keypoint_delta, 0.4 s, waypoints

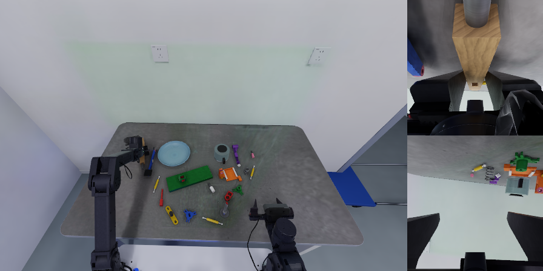R 275 725 310, 6 29 95, -99 12 3, 88. L -393 834 682, -18 71 68, -97 0 -26, 24. Camera 849, 0 71 70, 100 0 0

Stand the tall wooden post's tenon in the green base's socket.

R495502522453527495535517487 L500474499524502506478502493
